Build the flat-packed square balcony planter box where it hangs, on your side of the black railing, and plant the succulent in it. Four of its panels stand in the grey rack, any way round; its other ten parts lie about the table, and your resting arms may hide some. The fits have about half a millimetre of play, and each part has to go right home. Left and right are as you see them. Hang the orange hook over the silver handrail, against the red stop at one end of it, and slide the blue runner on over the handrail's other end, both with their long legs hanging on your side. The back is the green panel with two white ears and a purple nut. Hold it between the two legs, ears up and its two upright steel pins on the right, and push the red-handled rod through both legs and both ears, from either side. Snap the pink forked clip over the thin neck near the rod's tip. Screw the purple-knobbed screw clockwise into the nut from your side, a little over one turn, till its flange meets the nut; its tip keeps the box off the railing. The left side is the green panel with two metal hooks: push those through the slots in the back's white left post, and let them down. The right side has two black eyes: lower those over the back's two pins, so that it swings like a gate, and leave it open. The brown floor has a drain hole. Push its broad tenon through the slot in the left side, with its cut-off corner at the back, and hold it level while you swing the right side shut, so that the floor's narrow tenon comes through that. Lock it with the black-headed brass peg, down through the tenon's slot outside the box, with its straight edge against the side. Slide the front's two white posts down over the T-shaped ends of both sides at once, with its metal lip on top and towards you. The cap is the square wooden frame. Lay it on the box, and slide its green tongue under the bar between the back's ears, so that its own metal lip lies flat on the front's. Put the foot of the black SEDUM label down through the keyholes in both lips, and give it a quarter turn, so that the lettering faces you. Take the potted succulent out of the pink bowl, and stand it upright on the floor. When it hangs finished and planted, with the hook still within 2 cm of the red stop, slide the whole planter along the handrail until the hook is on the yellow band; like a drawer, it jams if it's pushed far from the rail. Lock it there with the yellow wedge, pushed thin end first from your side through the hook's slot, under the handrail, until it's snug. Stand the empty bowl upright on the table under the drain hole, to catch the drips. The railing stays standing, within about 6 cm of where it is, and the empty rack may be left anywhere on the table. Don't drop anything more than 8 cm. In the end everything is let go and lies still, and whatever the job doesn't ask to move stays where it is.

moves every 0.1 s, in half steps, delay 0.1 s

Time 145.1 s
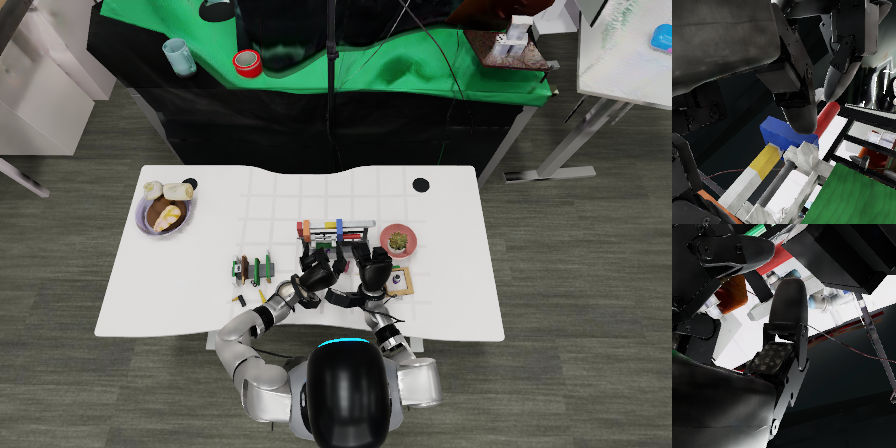C564 R506725342456520588506403525017e537726266 L490724337499522598400504499073e440705278

L501500498500500500505
hold
hold
hold
R514500496
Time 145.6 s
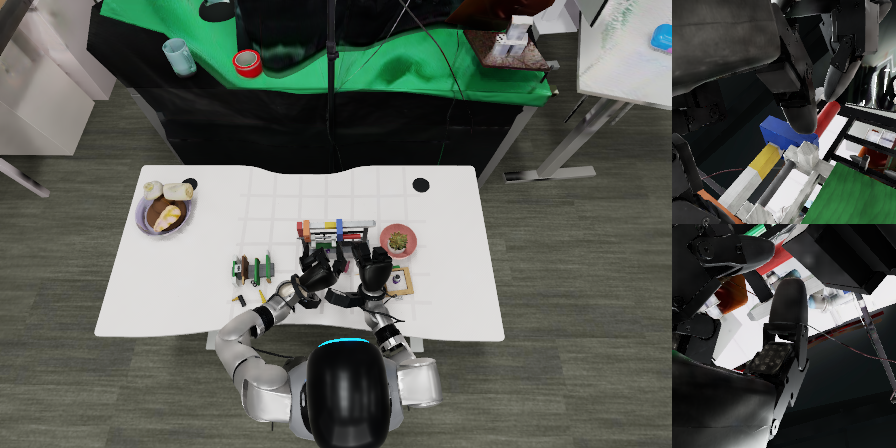C564 R506725342456520588506403525017e537726265 L490724337499522598400504498073e440705278

R528500492
R544508482498500499505 L501498490
R555514475497502500505 L500498482
R558528465494502498505 L500492472498500499500e483482502
